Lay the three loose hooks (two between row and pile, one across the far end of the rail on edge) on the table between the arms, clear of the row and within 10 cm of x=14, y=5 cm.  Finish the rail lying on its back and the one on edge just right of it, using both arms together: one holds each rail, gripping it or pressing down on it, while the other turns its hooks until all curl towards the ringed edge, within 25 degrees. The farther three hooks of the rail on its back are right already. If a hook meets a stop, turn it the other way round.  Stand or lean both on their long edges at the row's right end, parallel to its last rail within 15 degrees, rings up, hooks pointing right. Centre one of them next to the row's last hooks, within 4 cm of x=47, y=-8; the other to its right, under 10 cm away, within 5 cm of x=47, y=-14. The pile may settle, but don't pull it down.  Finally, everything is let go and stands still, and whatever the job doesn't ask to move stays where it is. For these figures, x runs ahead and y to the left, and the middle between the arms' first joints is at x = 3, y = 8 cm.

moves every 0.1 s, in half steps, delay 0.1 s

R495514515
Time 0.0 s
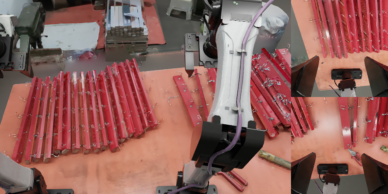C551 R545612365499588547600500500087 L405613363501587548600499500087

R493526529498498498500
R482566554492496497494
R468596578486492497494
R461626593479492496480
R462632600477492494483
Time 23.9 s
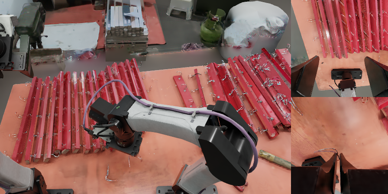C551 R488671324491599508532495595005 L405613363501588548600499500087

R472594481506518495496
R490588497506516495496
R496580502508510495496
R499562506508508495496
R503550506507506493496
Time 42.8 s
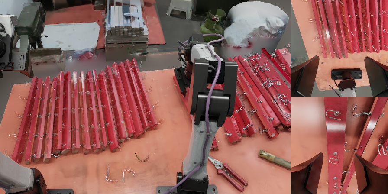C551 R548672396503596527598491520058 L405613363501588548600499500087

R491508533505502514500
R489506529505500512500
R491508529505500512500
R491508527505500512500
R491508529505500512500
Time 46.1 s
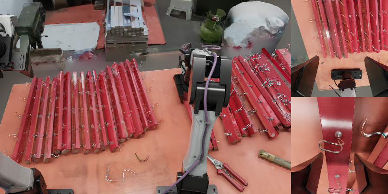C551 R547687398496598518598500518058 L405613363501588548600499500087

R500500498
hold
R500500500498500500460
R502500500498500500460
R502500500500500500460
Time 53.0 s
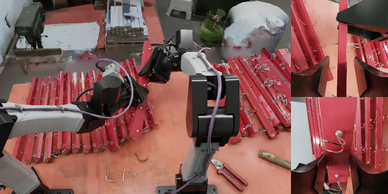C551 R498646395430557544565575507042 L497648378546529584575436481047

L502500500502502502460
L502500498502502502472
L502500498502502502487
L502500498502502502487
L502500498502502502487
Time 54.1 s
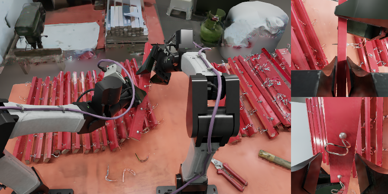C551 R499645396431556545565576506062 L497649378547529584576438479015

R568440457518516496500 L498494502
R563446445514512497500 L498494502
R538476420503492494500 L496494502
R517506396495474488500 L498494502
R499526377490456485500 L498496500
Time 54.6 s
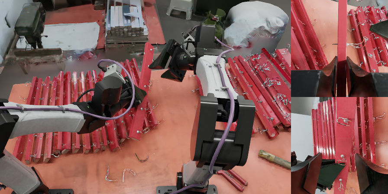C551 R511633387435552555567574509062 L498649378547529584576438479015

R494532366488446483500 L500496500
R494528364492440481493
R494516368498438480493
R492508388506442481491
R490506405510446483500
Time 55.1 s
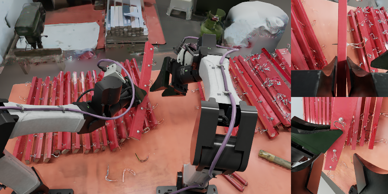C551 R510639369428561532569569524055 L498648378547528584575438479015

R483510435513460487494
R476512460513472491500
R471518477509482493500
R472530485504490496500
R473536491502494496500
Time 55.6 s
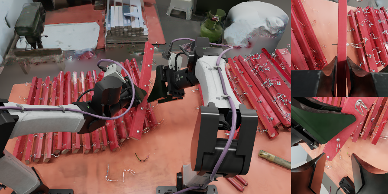C551 R506640361425563521565563542049 L498648378547528584575438479015

R473536495
R479528494497500494492
R487522493497502494492
R495516492499502494495
R501516490499502494500
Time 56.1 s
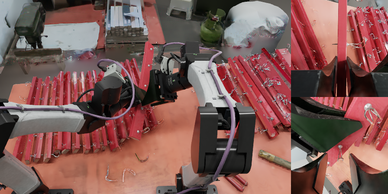C551 R501644362424562520564564542041 L498648378547528584575438479015

R503514490499500494500
R503512490499500494500
R503512488499500494500
R503512488499500494500
R503510490499500494500
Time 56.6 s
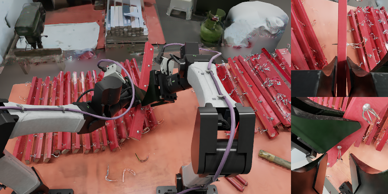C551 R501645361425563520564564542041 L498648378547528584575438479015

R501506494
R502504496
R502504498
R500502498
hold
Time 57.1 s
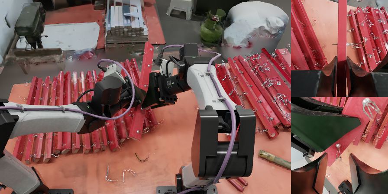C551 R502646360426564520566563542041 L498648378547528584575438479015

hold
R500500500500500502468
R502500502501502506468
R502500502501502506482
hold
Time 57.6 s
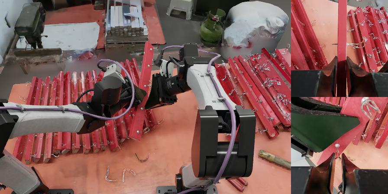C551 R502646360426565520566563542011 L498649378547529583575438479015

R498496500510492501500
R498494500522482498500
R496494498549460491500
R496492500575438482500
R496492498596422476500
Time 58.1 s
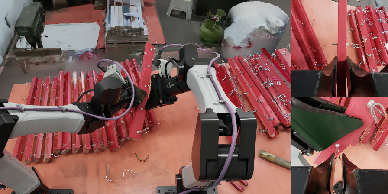C551 R501646360426564521561552559012 L498648377548528583575437478015

R496494496606412473500
R495496494608410471500
R495498494606410471500
R496498496586426475500
R498500496566442481500
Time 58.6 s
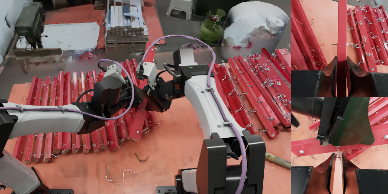C551 R501645359426563523528498596012 L498648377548528583575437478015

R498500500539462488529
R496500500523476494529
R498500500512486497519
R498502498506492497500
R511492487496496500500
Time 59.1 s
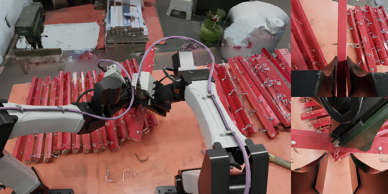C551 R500644359426563523508475596040 L498648377548528583575437478015

R524484477488500501500
R534472476465522510524
R537456484446542518524
R521462486424560526515 L501500508
R506482479405574532500 L501498514
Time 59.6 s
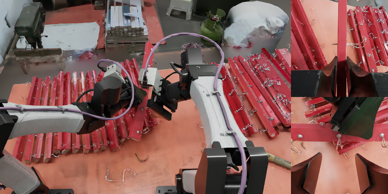C551 R507640357427564524524491597064 L498648377548528583575437478015

R496498464389584536500 L500496522498498500490
R494498462383590538500 L503494530
R494498462381594539500 L505498532
R494502460377594539500 L505508530494502503490
R491508457375594539500 L507516525492504505490
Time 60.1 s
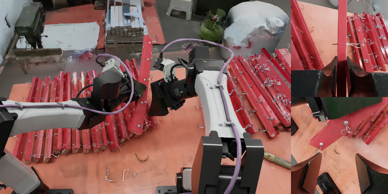C551 R508641352427564524563550559064 L497644383545525586574436480015

R491508457373594539500 L506518523492504505490
R490504467375596539500 L510516517494506505490
R492498477377596539500 L511516511494506505490
R487500491387590538500 L511518505494508505490
R482502502397586537500 L510518503494508505490
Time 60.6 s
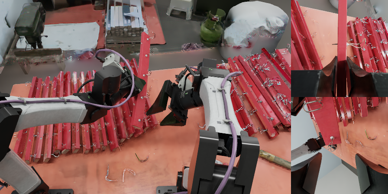C551 R508644346427565522560576474064 L497643386544526586575436481015

R467510510425562528500 L510520501494508505490
R460516518450544521500 L510520501494508505490
R461512516471526513476 L510520499494508505490
R469508511483516510476 L510518501494506505490
R483500512489512507486 L508516499496506504490
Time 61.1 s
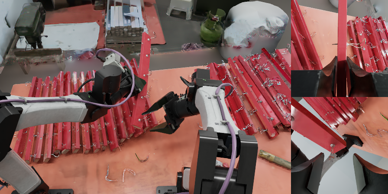C551 R501649346426564518541565436041 L497644387545527585575436481015

R491498511494508505500 L506510499
R495496509496506504500 L502506498
R496496504496504504500
R498496502
R498496500
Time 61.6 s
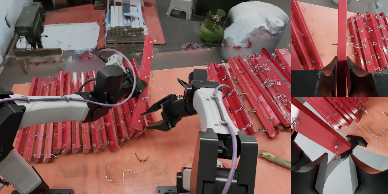C551 R501649347426564519538564434040 L498646386546529584575437480015

R498496500
hold
hold
hold
hold
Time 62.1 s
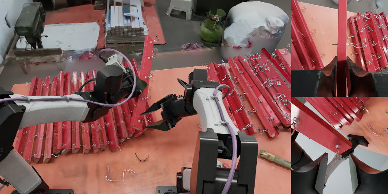C551 R500649347425563519537564433040 L498646386546529584575437480015

hold
hold
R500500500500500498468
R500500500500502498468
R500500500500502498482
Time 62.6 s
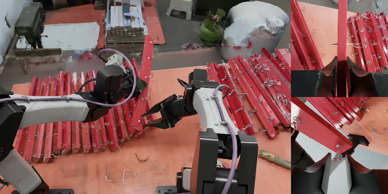C551 R500648347425563519536564432011 L498646386546529584575437480015

hold
R500500500512492495500
R500498500523482492500
R500496502553458484500
R498496504578436478500
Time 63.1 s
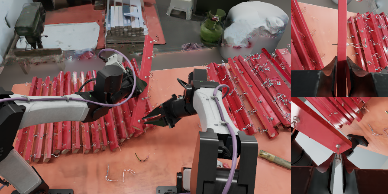C551 R500649347425563520541568439011 L498646386546529584575438480015

R498492504600420471500
R498492504609410468500
R498492504615404466500
R498490502617402466500
R500490502619402465500
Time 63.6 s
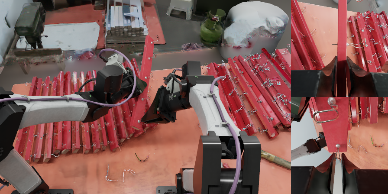C551 R499648348425563520566574514011 L498646386547529584576438479015

R500490500619402467500
R500490500619402467500
R500492498617402466500
R502494498615404468500
R501496494609406468500
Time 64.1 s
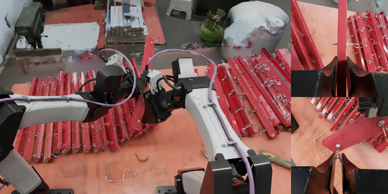C551 R498646347426564521549530582011 L498646386547529584575437479015

R499500494588422475500
R499502494568440479500
R500502496541462486530
R500502498523476492530 L498504500
R502504500512486495519
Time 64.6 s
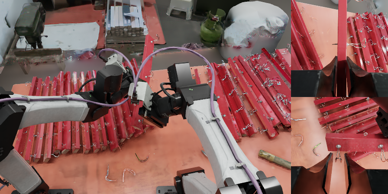C551 R498645346425563521512482598040 L498645386547528584574436480015

R502504500508492495500
R502504498504494498500
R502504498
R502504498
hold
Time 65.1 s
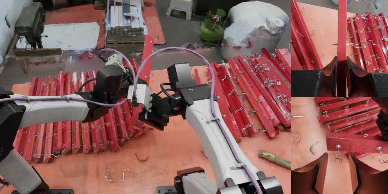C551 R498645346425563520508479597040 L498645387546528584575436480015

hold
hold
hold
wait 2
R507498491496500500500
R514494484492500499500
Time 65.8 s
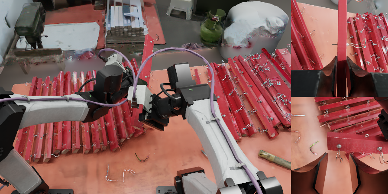C551 R498646346425564520507479597040 L498645387546528584575436480015

R533480485496504498500
R549462491500506498500
R572464513511526493500
R585474527517542490500
R602502532516564484500 L500516504495494509490
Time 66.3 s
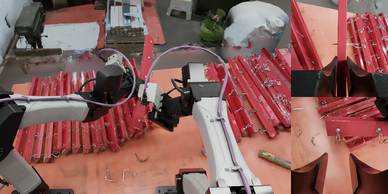C551 R509643347430565529521480596040 L498645387546528584575437480015

R616522536514582478500 L501528510492488517490
R627540539510594477500 L513544525487476533490
R636538550512602477500 L528544537486470544490
R641532556514606476500 L539536546487464550490
R645526557516610476500 L533538547488460554490
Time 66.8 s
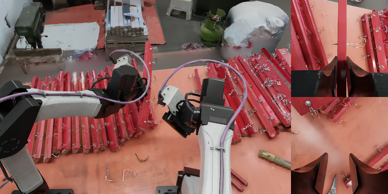C551 R530653349461571559563473573040 L504654391531542585587451493015

R639522556518606476500 L521542544488458554490
R634518554520602478500 L510548537487460552490
R624518551522592480500 L501550530487462546490
R614516548524582481500 L497548524488464541490
R599518544522570482500 L494544519491468533490
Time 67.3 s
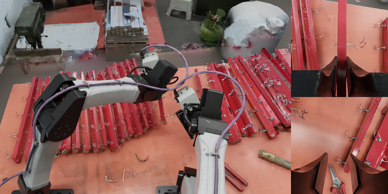C551 R546664353499573568586466538040 L513662400505551586596475510015

R587518539522562484500 L493540511493472529490
R574508536522552484500 L488530505494478523490
R564500534523544486500 L490520505498480518490
R551488531521536488500 L488510501499484514490
R543484526517528488500 L488502501501486510490
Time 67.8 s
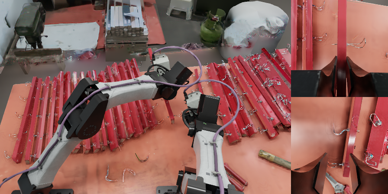C551 R556676355520574564592463514040 L516670404489554584597487521015

R537476524517522488500 L486500497501488508490
R530476521517518490500 L485498495501490508490
R528476517515516490500 L487498495503492508490
R526476517515514490500 L488498497503492508490
R526474517513514491500 L488498497503492506490
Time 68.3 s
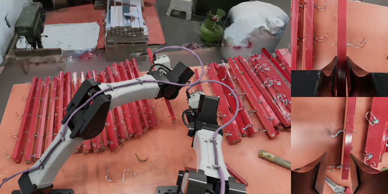C551 R557676356524573564592462510040 L516670404487553583597489523015

R524474516513514491500 L490498497501494506490
R522478514511512493500 L492498497
R515482512510508495500 L494500499
R509486509508504497500
R505492506
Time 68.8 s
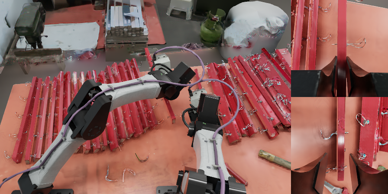C551 R560673357529569566591459503040 L515669404483553583596491525015

R502494502
hold
hold
hold
hold
hold
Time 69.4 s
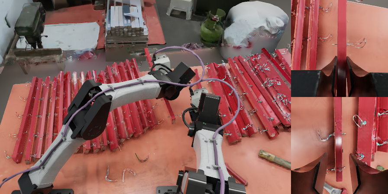C551 R561673358531568567591458501040 L515669404483553583596491526015

hold
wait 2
R500506500496500500500 L500508500
R502510502492502503500 L500516500498500502490
R506520503486504503500 L500532498496500504490
R511526505483506506500 L498544498495500507490
